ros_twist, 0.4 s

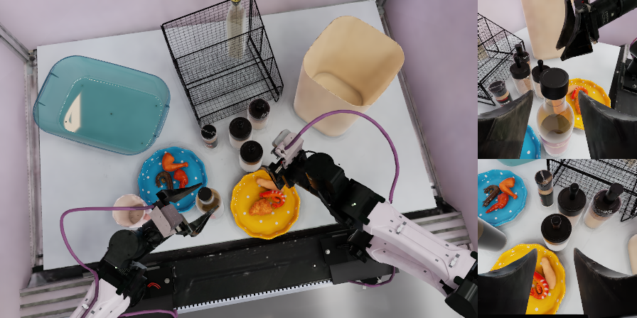R 242 -96 173, 69 59 -43, 65 -76 0, 49. L 170 73 214, 45 -89 7, -89 -45 -2, 60. Camera 25 17 1046, 26 -4 -97, -17 -99 -1

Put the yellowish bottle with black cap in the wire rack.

right_twist: {linear: {x: 0.000, y: 0.000, z: 0.000}, angular: {x: 0.00, y: 0.00, z: 0.00}}
right_gripper: {position: 0.048}
left_twist: {linear: {x: 0.001, y: 0.000, z: 0.000}, angular: {x: 0.00, y: 0.00, z: 0.00}}
left_gripper: {position: 0.060}
